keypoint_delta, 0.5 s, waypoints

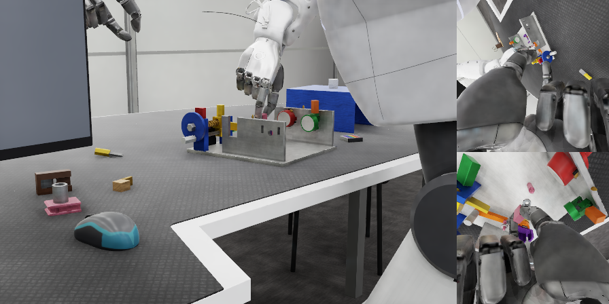R 78 172 1263, -6 98 19, 62 -11 78, 16, tips -48 -85 193, -47 -108 194, -28 -79 94, -8 -80 88, 11 -86 81. L -170 -12 1007, 65 75 7, -64 50 59, 17, tips -47 85 188, -46 111 189, -26 85 90, -5 87 85, 13 92 75. Camera 251, 0 20 98, 100 0 0

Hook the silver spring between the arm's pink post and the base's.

R500506500510498512490502488t500500500m500500500 L500500500497503503503498498t500500500i500500500
